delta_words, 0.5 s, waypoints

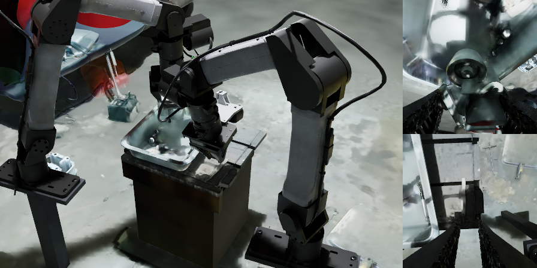R 32 682 877, 18 95 24, 84 -3 -55, 29. L -70 662 1083, 0 98 17, -99 2 -11, 66. Camera 751, 0 58 82, 100 0 0

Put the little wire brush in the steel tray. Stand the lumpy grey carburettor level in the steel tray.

R left 1 down 41 away 21 tipaway 1 ccw 1 tipleft 1 open 1 L down 43 away 8 tipnear 1 tipleft 1 close 41
